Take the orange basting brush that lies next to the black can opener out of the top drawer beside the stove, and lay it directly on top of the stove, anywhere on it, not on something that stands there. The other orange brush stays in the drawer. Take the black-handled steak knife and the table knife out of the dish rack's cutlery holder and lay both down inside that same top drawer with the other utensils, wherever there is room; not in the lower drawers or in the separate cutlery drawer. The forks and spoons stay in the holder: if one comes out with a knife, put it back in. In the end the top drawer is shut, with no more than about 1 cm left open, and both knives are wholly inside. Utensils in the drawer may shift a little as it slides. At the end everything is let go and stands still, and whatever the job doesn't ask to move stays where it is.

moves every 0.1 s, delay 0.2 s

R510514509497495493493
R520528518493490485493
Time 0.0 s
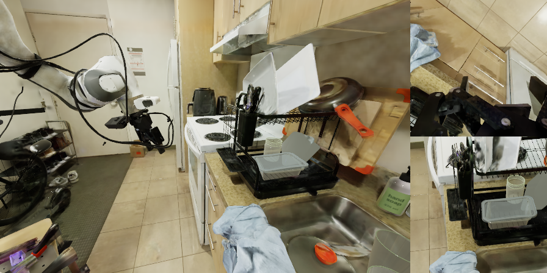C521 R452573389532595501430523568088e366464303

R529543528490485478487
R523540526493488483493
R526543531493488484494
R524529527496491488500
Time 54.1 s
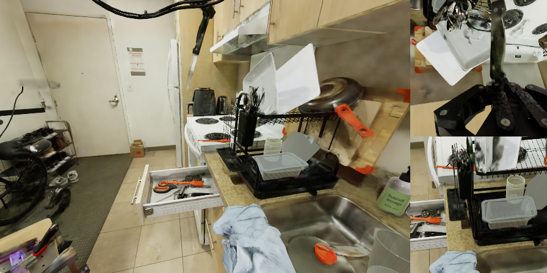C521 R499473384556566550443487581005e363464298

R481589532482498519495
R481587532482498519495
R481585533482497519495
R481581534482497518495
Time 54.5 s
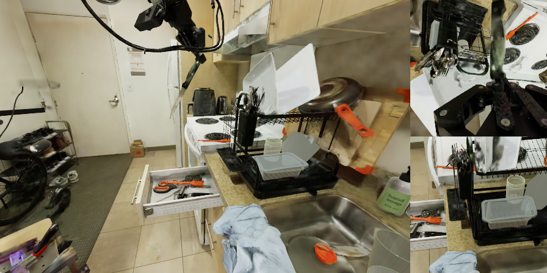C521 R495496394544580540443490581005e369464303

R482579536482497518495
R482578537482497519495
R482578538482497519495
R483577539481497519495
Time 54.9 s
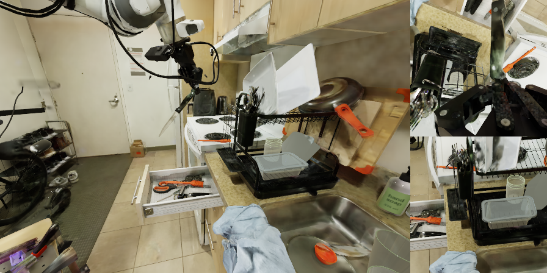C521 R489525407525593525442494581005e382467312

R484577540481497519495
R484577541481497519495
R485577540482498518495
R486577539482498518495
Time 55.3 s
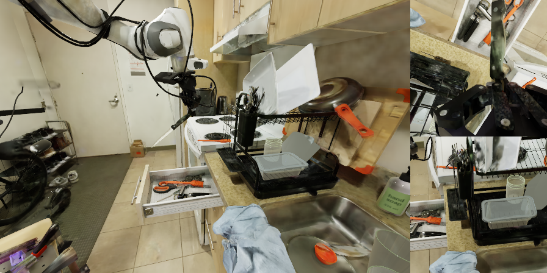C521 R484546418509599511440496580005e396473323

R487578536483498516495
R489578533484497514495
R491580527486498512495
R492580522488498510495
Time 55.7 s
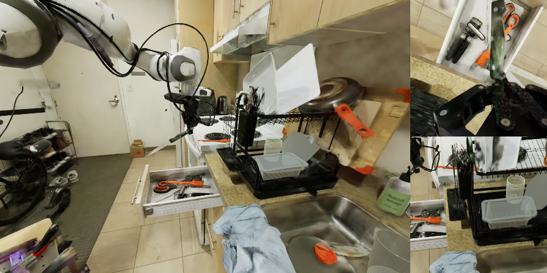C521 R480574430491599495439498579005e412490339

R494580515491499507495
R496579509493499505495
R497578504495499503495
R499578502496499500495
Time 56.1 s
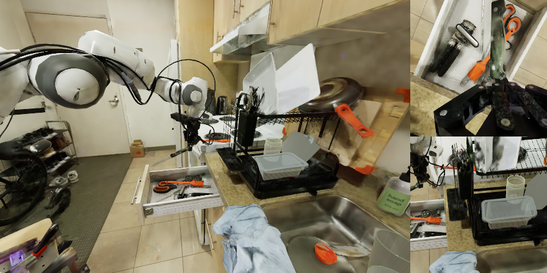C521 R478597434483598489438498579005e419505348

R499576500497499499495
R497573499497498499495
R495561497497498499495
R493550496498498499495
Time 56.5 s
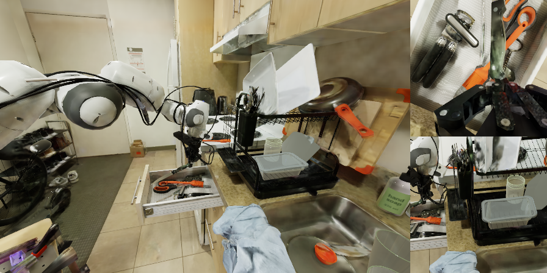C521 R478622435481597488439498579005e423516352

R493537495498498498495
R492529493498498498495
R492517492497498498495
R493507492497498499495
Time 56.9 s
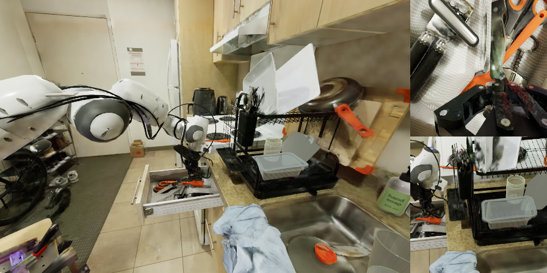C521 R477637435481598489439497579005e425523354

R494500493497498499495
R495497493497498498495
R495497493497498498495
R495497493497498499495
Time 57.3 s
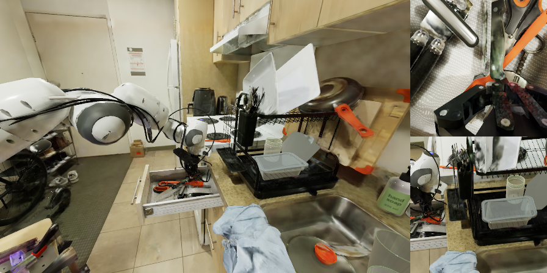C521 R477639435482598488438498579005e424524355

R494497493497499499495
R495497493497499499495
R495497494
R497497495
R499497497
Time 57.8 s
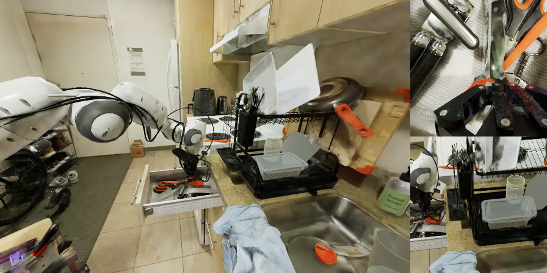C521 R476639434483597486437501578005e423523355

R500498499
hold
hold
hold
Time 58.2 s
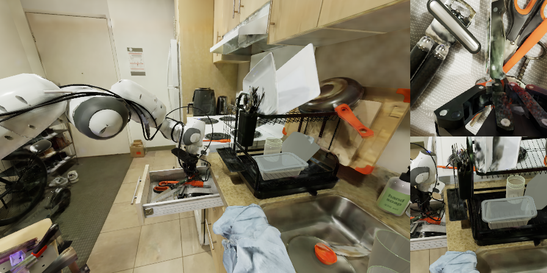C521 R475638433483597485437501578005e423522355

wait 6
R500501501500500501515
R500501501500500501515
R500501501500500501514
R500501501500500501506
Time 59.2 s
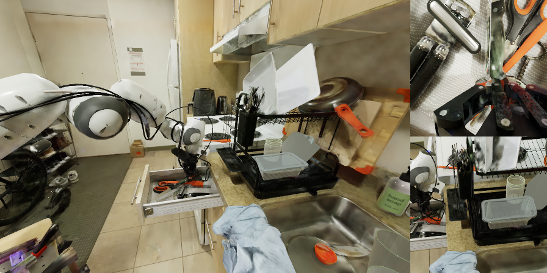C521 R475638433483597485437501578017e423522355

hold
hold
hold
hold
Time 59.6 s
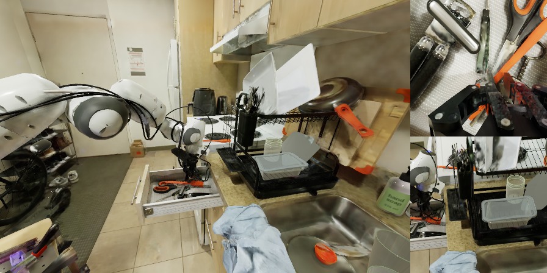C521 R475638433483597485437501578020e423522355

R501501501
hold
hold
R501479501
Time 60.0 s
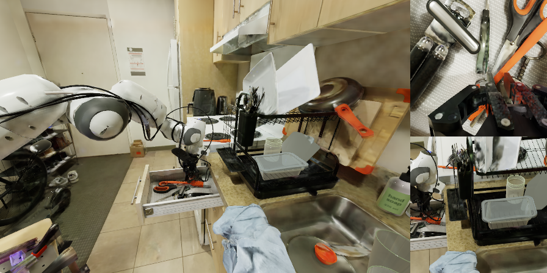C521 R475639433482597485438501578020e423522355

R500457500
R496431498501500499500
R491412495501501498500
R469419485502505495500
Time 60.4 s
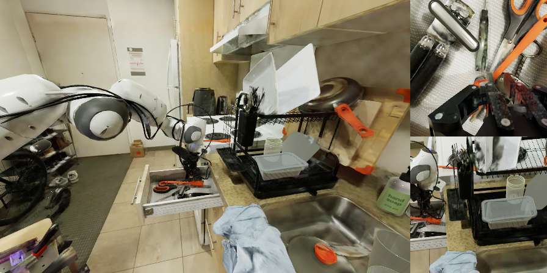C521 R477629435483598486437500578020e422517353

R463444480502506495500
R442461468503509493500
R426481460505512490500
R412492452506515487500
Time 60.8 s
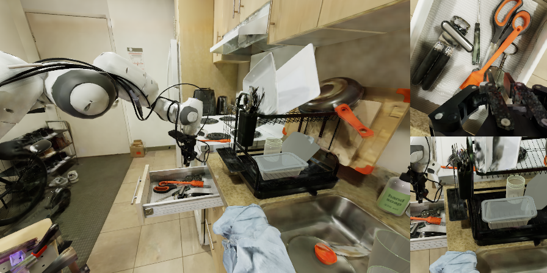C521 R471611435487598488440501580020e416503349

R401497444507517485505
R394502433506518485505
R391507424505518484506
R395509419505518484500
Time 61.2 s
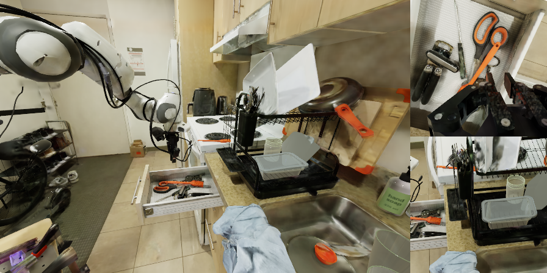C521 R444608432501600499455501589025e400484340

R403505425507518483500
R410498434509518483500
R430511446509515485500
R447527456509513488500
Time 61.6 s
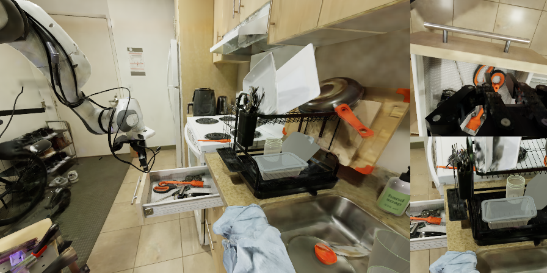C521 R414613417518598500471505595028e385473332

R474545469507509494500
R492558480505506499500
R504557489504504502500
R507554495502502503500
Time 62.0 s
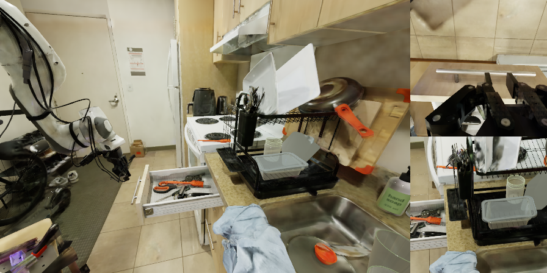C521 R406624409528596503478503598028e382473334

R503536500502501503500
R498520503502501503500
R494507503503500502500
R493500501503500502500
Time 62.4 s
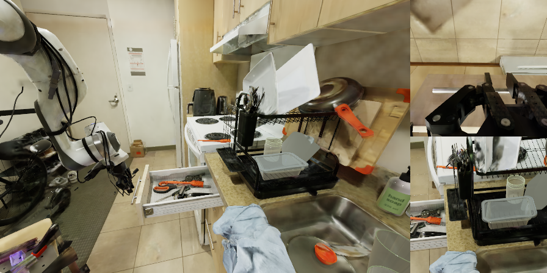C521 R409635408527596502480503598028e387478341

R493498499503500502500
R493498497502500502500
R494499495
R495499494
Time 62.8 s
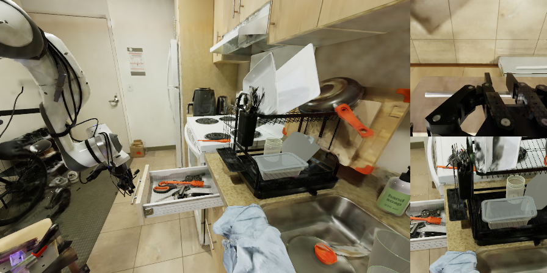C521 R408635410526596504480502598028e387479343

R496498493
R498497495
R500496497
R501496499
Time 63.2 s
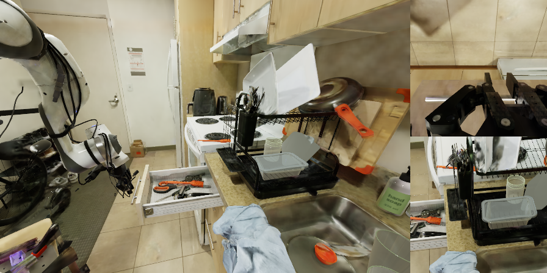C521 R407636409525597504480501598028e387479343

R501497499
hold
hold
hold
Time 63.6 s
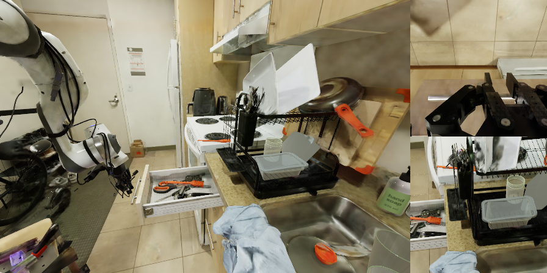C521 R407635408525597505480501598028e386479342

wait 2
R508501502
R516501504500500499500
R526501507501500498500
R534501510501499497500
R542502514501499496500
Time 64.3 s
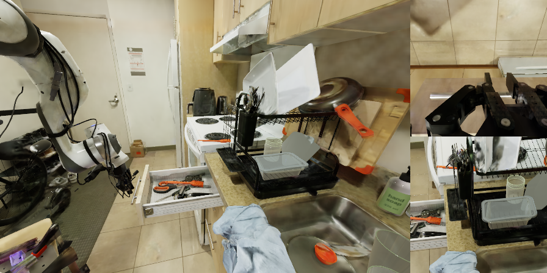C521 R410634408526596504481501598028e387479342

R551503517501499496500
R558503520501499495500
R564504521501498495500
R566504521501498495500
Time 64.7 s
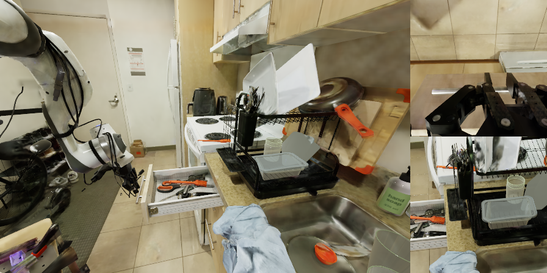C521 R420634410530595505482501598028e389480343

R567504521501498495500
R554504519501498496500
R554504518500497495500
R554504519500497495500
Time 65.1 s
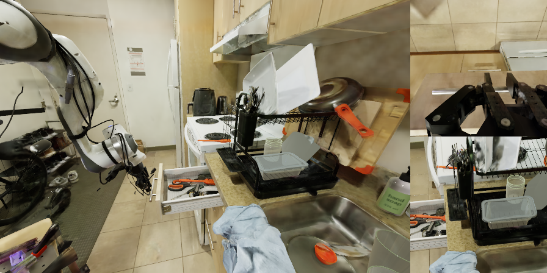C521 R434634412533594506483500598028e393482344

R558505520500497495500
R550505518501497496500
R553505518501497495500
R555505519501497495500
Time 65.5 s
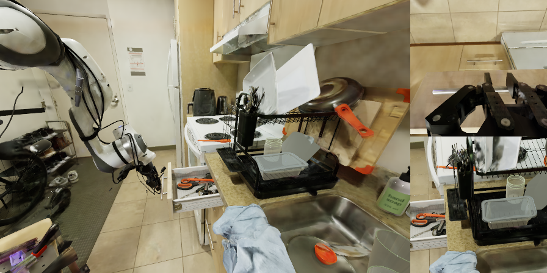C521 R444634415536593506482501598028e396485346

R559505520501497495500
R550505518500497496500
R553505519500497496500
R555505519501497496500
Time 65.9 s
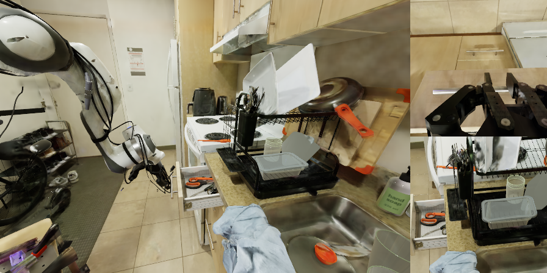C521 R457634417540591507482500598028e400488348

R560505520501497495500
R551505518501498496500
R553505519501498496500
R555505519501498495500
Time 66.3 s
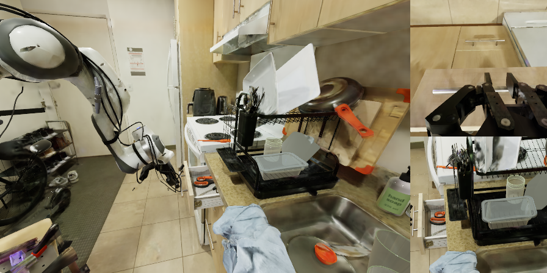C521 R469634420543590508482500598028e404492349

R559506520501498495500
R562506521501498496500
R564506521501498496500
R563506521501498497500
